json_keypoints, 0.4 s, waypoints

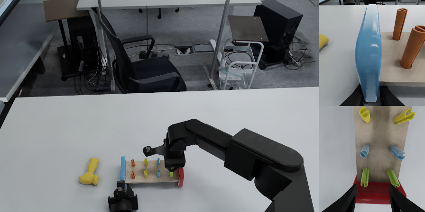R 490 -103 117, -1 7 -100, 100 4 -1, 46. L 459 75 19, 94 3 -34, 3 -100 1, 20. Camera 38 -31 910, 69 -4 -73, -5 -100 1
{"right": {"points": [491.1, -112.2, 236.3, 456.9, -104.7, 116.9, 522.5, -101.9, 116.4]}, "left": {"points": [346.1, 71.8, 59.7, 459.5, 55.3, 18.7, 458.1, 95.4, 18.5]}}

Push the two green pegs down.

{"right": {"points": [492.9, -111.1, 234.4, 458.9, -104.3, 114.7, 525.9, -102.1, 114.6]}, "left": {"points": [344.9, 72.8, 59.3, 458.1, 67.4, 18.6, 457.3, 87.4, 18.6]}}
